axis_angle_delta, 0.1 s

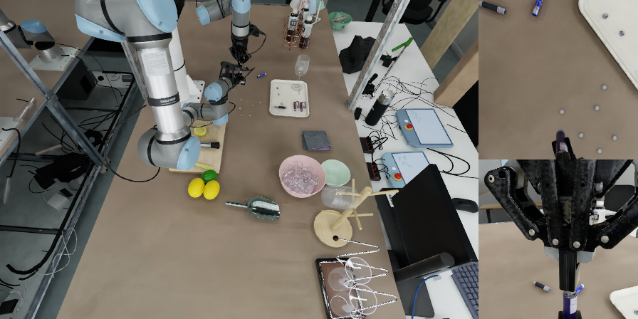R 350 -15 174, 34 88 -34, 93 -36 0, 12. L 352 -8 227, 0 1 -100, 78 -62 0, 3. Camera 417 -1132 1011, -3 57 -82, 100 6 0

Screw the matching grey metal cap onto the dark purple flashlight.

right position: 0.0 0.0 0.0; gripper: 0.0
left position: 0.0 0.0 -0.5; rotation: 0.75 0.54 0.38 0.1; gripper: 0.0
